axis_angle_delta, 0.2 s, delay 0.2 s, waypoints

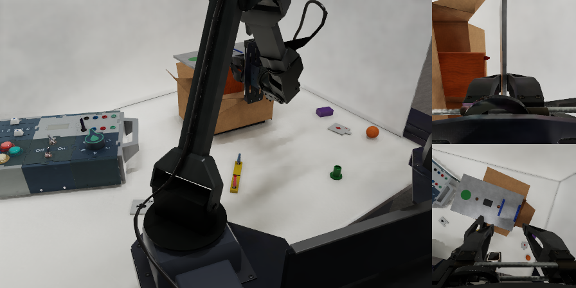R 457 -67 292, 30 15 -94, 44 -90 0, 66. L 427 18 219, 99 12 -4, 4 1 100, 6. Camera -395 415 586, 76 -33 -56, -39 -92 0

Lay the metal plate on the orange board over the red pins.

right position: 0.0 0.0 -0.1; rotation: -0.12 -0.68 0.72 0.5; gripper: 6.7
left position: 0.9 -1.5 0.4; rotation: 0.10 -0.45 -0.88 4.0; gripper: 0.0
